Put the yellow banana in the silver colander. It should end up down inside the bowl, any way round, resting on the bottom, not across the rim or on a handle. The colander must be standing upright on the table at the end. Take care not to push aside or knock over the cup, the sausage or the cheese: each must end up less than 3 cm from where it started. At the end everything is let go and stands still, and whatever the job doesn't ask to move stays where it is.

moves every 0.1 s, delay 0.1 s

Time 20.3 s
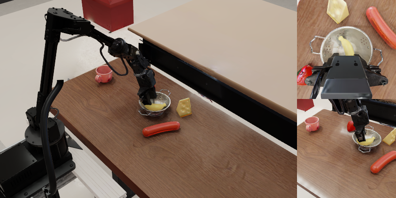C539 R503669453531594488536500593028

R499501499
R500487499
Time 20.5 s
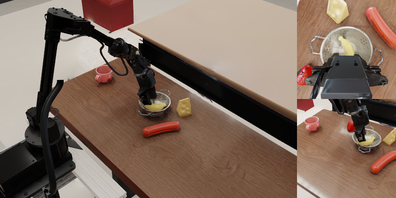C539 R503669453531594488536500593028

R500474499
R500460500501499500528
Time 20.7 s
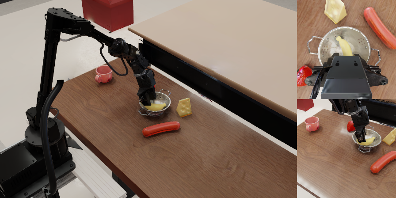C539 R503668451530594485536504593028

R501449502502500499528
R502454503502501498517
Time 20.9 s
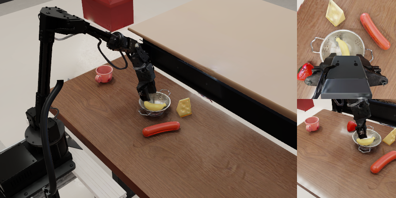C539 R503660451530594484535505594046

R501464504
R499482502
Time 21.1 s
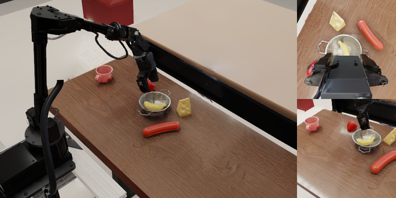C539 R503652451531594484536504593055

R499492502
R499497502
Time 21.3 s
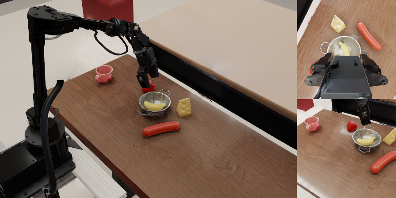C539 R504649452532594485536503593055

R499497501
R499497501
R499497501
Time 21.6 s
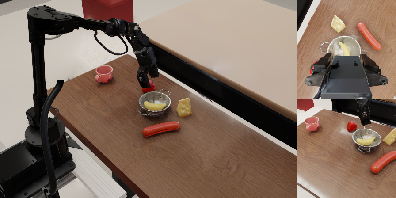C539 R504649452532594485536503593055

R500498501
hold
